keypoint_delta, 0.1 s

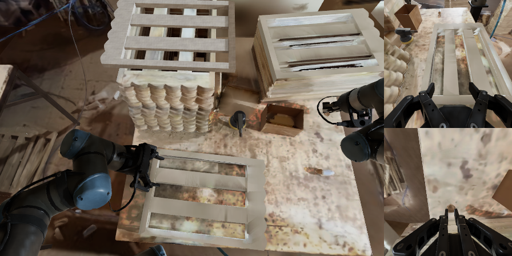R 532 787 423, 0 96 29, -100 -1 0, 19. L -126 746 166, 58 81 -6, -11 0 -99, 87. Camera 829, -2 91 41, 100 2 0

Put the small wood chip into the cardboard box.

R459415470480501501519501501
